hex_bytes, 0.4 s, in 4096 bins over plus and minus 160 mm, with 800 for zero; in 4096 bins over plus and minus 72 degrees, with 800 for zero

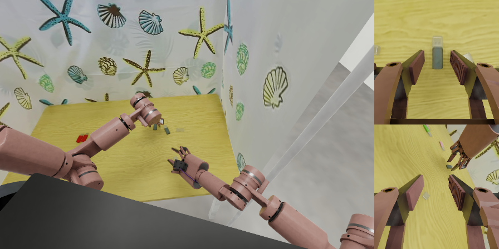R -57 624 361, -53 51 68, 33 -62 72, 41. L -168 704 587, -1 90 43, 100 0 2, 42. Base. Head 15 50. Camera 728, 0 77 64, 100 0 0

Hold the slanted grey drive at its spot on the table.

8008008008008008007C47DD8018397FD800806D82800800800800800
